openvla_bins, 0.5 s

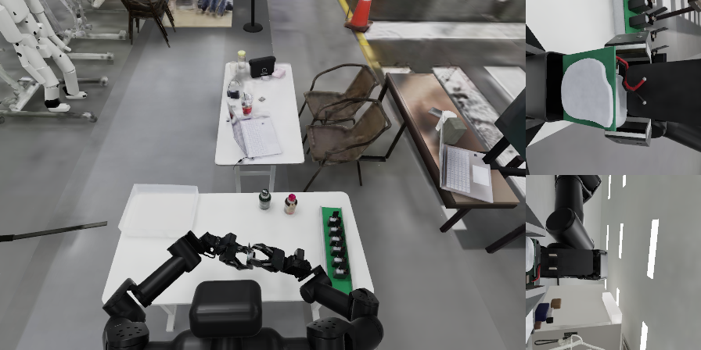R -37 309 1110, -92 -35 -18, 17 -77 61, 47. L -61 362 1188, 83 46 32, -19 76 -61, 55. Camera 1307, 3 -62 -78

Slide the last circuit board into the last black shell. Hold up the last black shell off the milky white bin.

128 135 138 128 128 128 6 128 128 128 128 128 128 35
